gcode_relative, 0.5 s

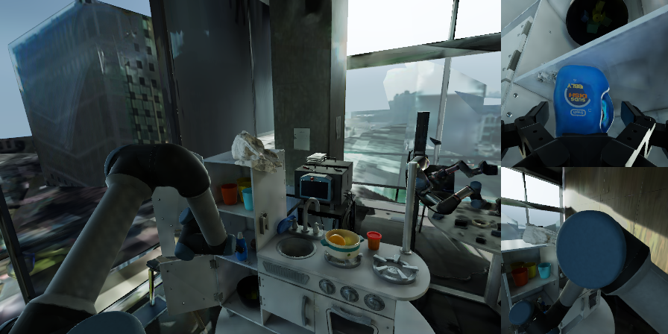R 649 312 -24, 63 -32 -71, 45 89 0, 85. Camera -84 -367 585, 77 60 -24, 60 -80 -7

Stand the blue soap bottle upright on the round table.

G91 G1 X-0.8 Y0.7 Z0.4
